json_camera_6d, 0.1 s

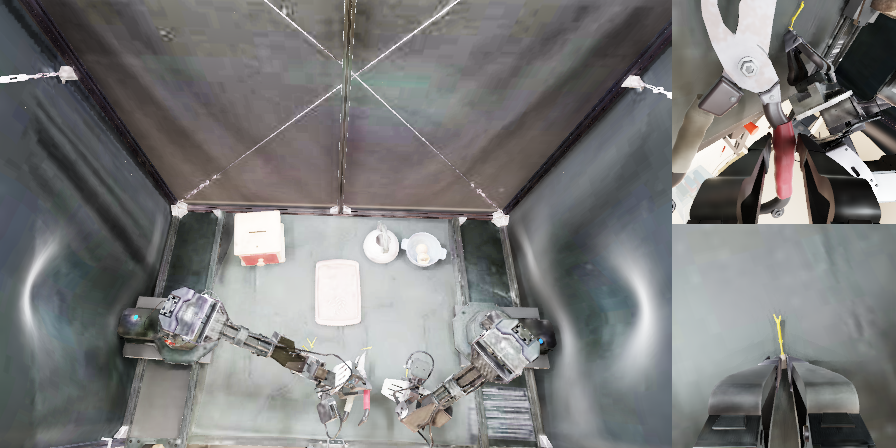R 215 473 1145, 13 -5 99, 95 28 -11, 3. L 81 457 1042, 82 49 31, 57 -63 -52, 19. Camera 1247, 2 -44 -90
{"right": {"position": [0.215, 0.473, 1.145], "rotation": [0.273, -0.958, -0.087, 0.953, 0.281, -0.112], "gripper": 0.003}, "left": {"position": [0.081, 0.457, 1.042], "rotation": [0.056, -0.604, 0.795, 0.574, -0.632, -0.521], "gripper": 0.019}}

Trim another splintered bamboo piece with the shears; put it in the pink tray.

{"right": {"position": [0.213, 0.466, 1.133], "rotation": [0.278, -0.960, 0.010, 0.956, 0.276, -0.102], "gripper": 0.000}, "left": {"position": [0.080, 0.461, 1.049], "rotation": [0.055, -0.604, 0.795, 0.575, -0.632, -0.520], "gripper": 0.000}}
